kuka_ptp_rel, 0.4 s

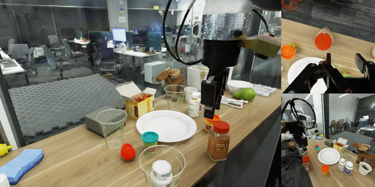R joints 1 -10 3 -147 -2 138 -1, 436 29 164, 1 -2 -100, -11 99 -2, 48. Camera 298 433 368, 64 -68 -37, -74 -67 -4

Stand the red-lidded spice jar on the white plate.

PTP_REL {A1 -1.40, A2 -0.68, A3 -1.41, A4 -0.52, A5 -0.70, A6 -0.46, A7 -1.85}
GRIP(48.3)
